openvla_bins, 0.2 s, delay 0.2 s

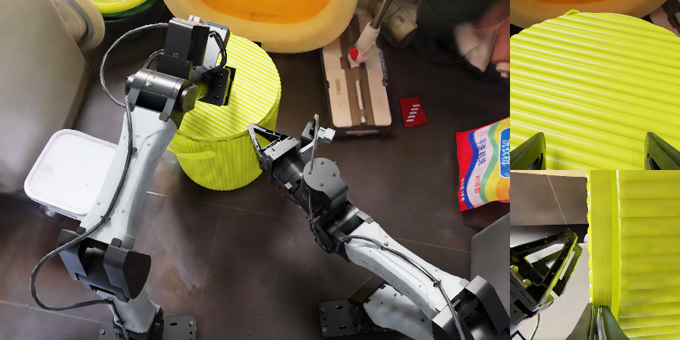R 1 -73 857, -61 -72 34, 0 43 90, 5. L -79 -177 870, 21 -30 93, 95 28 -13, 64. Camera 1032, 0 -41 -91

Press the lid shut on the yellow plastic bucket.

128 128 128 128 128 128 0 128 129 131 128 128 128 166
